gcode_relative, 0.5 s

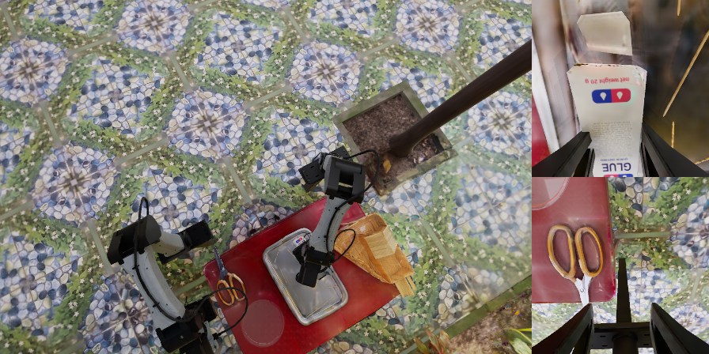R 229 -311 154, -1 0 -100, -4 -100 0, 49. L 243 77 20, -1 1 -100, 11 -99 -1, 40. Camera 141 -37 1116, -19 10 -98, 47 88 0

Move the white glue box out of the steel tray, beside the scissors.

T1 G91 G1 X-3.8 Y-17.0 Z-4.7 A0.0 B0.2 C0.0 S49.0
T2 G91 G1 X-5.2 Y-11.0 Z29.7 A0.7 B0.3 C0.0 S33.4
